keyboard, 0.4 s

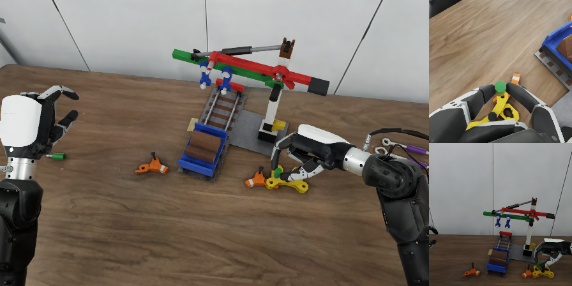R 134 673 284, -57 73 -38, -58 -3 82, 12, tips -7 140 175, -4 172 170, -12 129 110, -34 125 105, -51 127 109. L -302 587 402, 53 59 61, 16 -78 61, 21, tips 52 135 169, 48 178 163, 41 132 105, 62 128 97, 78 128 96. Camera 759, -1 88 47, 100 1 0

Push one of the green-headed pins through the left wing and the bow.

R> a3 f12 j1 x12 L> z6
